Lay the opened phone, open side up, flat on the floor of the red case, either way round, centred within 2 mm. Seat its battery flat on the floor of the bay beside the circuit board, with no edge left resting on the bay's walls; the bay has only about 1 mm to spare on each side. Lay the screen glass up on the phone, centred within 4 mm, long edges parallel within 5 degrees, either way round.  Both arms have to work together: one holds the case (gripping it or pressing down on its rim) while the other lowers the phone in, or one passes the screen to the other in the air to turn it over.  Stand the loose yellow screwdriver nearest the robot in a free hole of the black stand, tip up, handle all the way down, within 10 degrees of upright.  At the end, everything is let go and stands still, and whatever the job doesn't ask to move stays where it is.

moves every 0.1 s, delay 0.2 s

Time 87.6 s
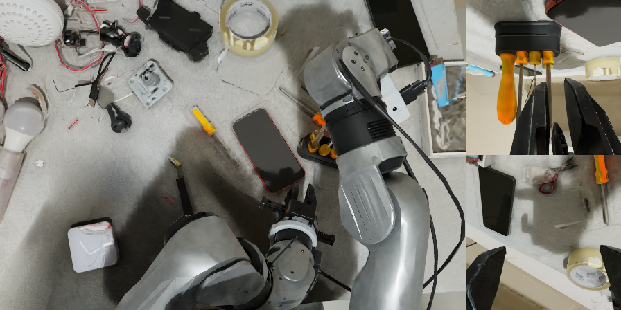C580 R545668312519594528417531454074e537619259 L528684273522566571405499530011e496616247

hold
hold
hold
hold
hold
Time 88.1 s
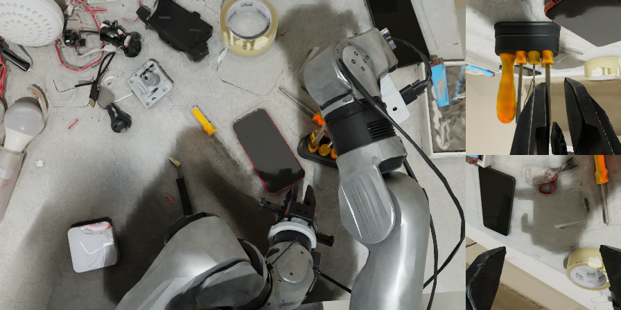C580 R545668312519594528417531454074e537619259 L527684273522566572405499530011e496616247

hold
hold
hold
hold
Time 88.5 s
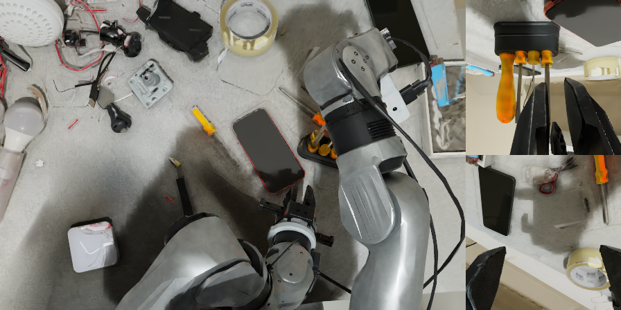C580 R545668312519594528417531454074e537619259 L527684273522566572404499530011e496616246

hold
hold
hold
hold
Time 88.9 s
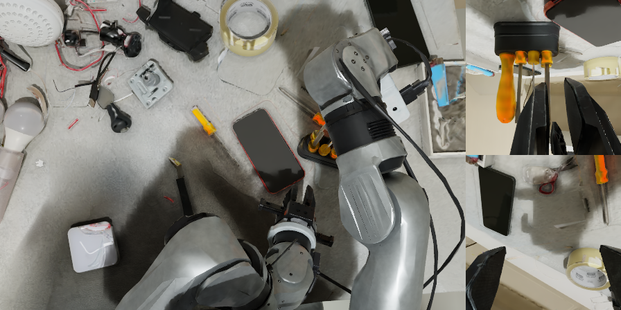C580 R545668312519594528417531454074e537619259 L527684273522566572404499530011e496616246

done
